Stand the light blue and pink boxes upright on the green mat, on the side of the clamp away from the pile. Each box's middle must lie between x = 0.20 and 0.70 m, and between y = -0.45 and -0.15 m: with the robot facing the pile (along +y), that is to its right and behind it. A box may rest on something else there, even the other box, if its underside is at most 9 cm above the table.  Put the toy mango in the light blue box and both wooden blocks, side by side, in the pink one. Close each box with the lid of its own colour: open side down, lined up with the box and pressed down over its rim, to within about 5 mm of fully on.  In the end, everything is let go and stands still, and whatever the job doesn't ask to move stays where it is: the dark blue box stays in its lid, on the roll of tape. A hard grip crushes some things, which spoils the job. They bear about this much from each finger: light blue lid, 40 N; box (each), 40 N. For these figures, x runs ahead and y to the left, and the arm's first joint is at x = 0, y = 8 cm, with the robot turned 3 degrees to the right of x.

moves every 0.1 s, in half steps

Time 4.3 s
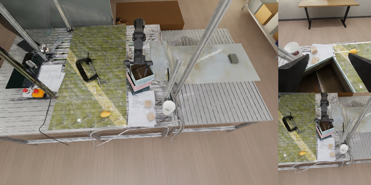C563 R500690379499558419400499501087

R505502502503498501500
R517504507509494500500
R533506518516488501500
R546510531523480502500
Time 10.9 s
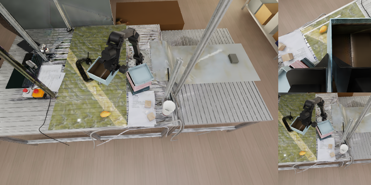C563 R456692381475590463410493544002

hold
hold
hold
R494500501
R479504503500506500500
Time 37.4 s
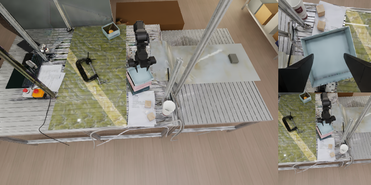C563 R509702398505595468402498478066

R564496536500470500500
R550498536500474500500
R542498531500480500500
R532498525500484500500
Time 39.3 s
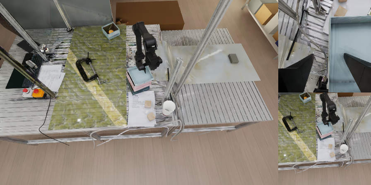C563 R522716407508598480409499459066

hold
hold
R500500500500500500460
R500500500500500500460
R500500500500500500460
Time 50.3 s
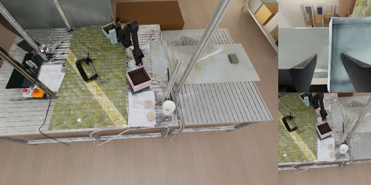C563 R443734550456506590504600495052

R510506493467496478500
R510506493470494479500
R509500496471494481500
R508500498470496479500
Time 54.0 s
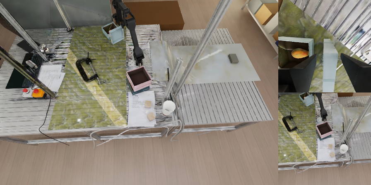C563 R454736560501600500566500425050

R500500500500500500495
R500500500500500500490
R500500500500500500490
R501500502500500500490
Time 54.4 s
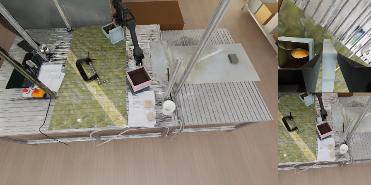C563 R454736560501600500566500425032

R500500500500500500490
R500500500500500500490
R500500500500500500490
R498500501500500500490
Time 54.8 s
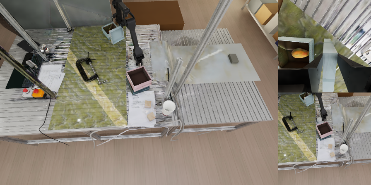C563 R454736560501600501566500425026

R500500500500500500490
R500500500500500500495
R500500500500500500495
R502492495504500505495
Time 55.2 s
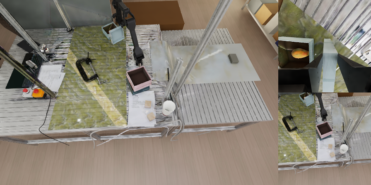C563 R454736560501600501566500425026

R504484489510500506505
R502480490513500509500
R500478491514500511500
R500478491514498511500
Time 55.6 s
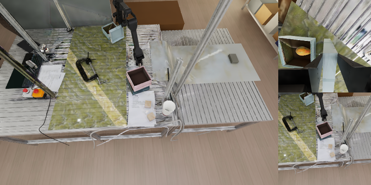C563 R455732558495599510566511426026

R500476491513498509500
R501478493513500509500
R502476495513500509500
R499476494513500509500
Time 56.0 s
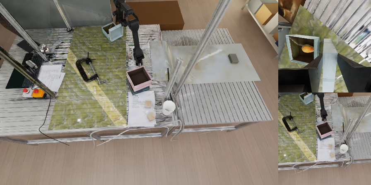C563 R455728557489598519565522427026

R499476494513500509500
R501476493511500508500
R499476494511498508500
R499476494511498508500
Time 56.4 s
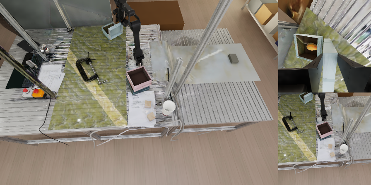C563 R455723555483595526564531430026

R500476496513500509500
R495478503519500513500
R489480510524500517500
R485484514529498519500
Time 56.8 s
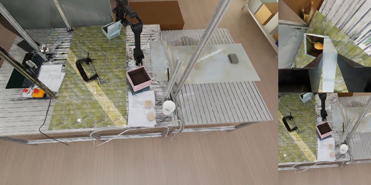C563 R454719556474588539561546435026

R485486514533498522500
R486496513530498521500
R487500515527498518500
R489508514523500516500
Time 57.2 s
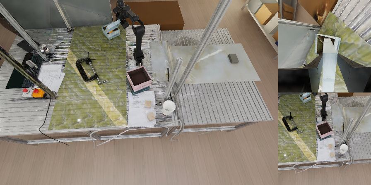C563 R452719559463575555554566447026

R489512514520500515500
R489514514519500516500
R486512513518498514500
R486512513519498513500
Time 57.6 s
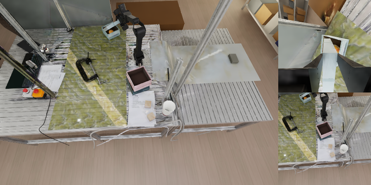C563 R449722562456563564547577457026

R489512514519500513500
R489514514519500513500
R489512514518500514500
R488514512517498512500
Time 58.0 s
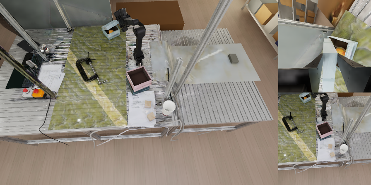C563 R447725565451550572540586467026

R489514514517498512500
R491516513516500510500
R491514513514500511500
R491514513513500509500
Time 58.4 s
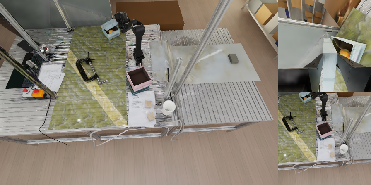C563 R445728568448538576533591477026

R490514511513498509500
R493508508507498505500
R495508507507500505500
R493510508507500505500
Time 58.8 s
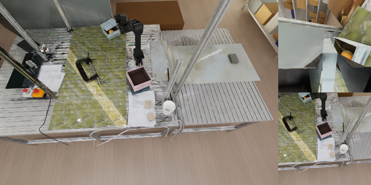C563 R444731570446531578530594483026

R493510508507500505500
R495506507507500505500
R495508507507500505500
R495508507506500504500
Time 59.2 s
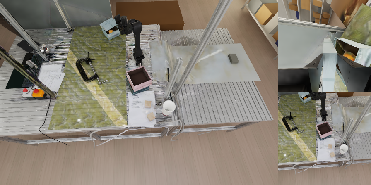C563 R443733571445526579526596487026

R495506504506500504500
R495506504506500504500
R496508506
R496506506504498503500
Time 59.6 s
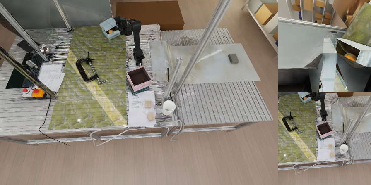C563 R442734572444522580525596491026

R498506505504500505500
R496504506506500504500
R495504504
R495506504504500503500
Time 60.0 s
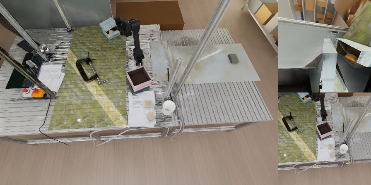C563 R441736573444519581522597493026

R495506504504500505500
R495506504506500504500
R498504505506500504500
R497502504
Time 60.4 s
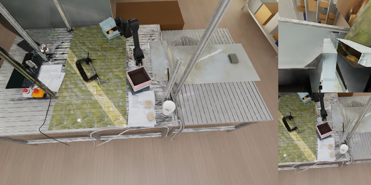C563 R441737574443514581520598497026

R498498501
hold
hold
R497508499
R497514499502500499500
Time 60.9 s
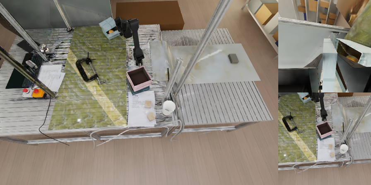C563 R440738574443514581520598497026

R498518501
R498516501504500498500
R498518501
R498516501
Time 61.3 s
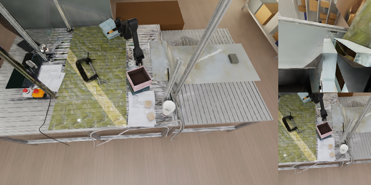C563 R440741574443513581520598499026

R506512499
R513508498
R513504498
R510504497
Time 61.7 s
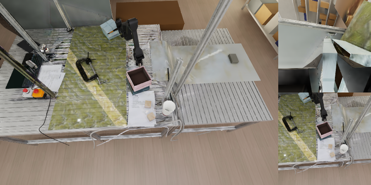C563 R442743574444513582520598498026

R512504497
R512502497
R509500500
R504504500503500501500
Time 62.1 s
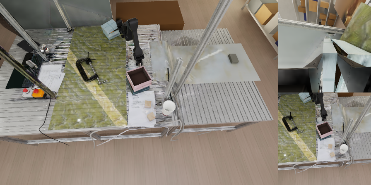C563 R444743573443513581520598499026

R502508499
R503508501501500502500
R503508501
R503510501500500504500
